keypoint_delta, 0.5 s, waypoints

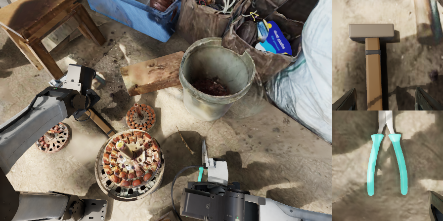R 120 632 24, -2 95 30, 100 2 -1, 98. L -319 615 324, -34 83 43, 70 -9 71, 59. Camera 723, -2 91 42, 100 2 0

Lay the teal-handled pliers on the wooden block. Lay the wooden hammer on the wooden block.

R503503500504503505513494506 L496517501487512486484496475
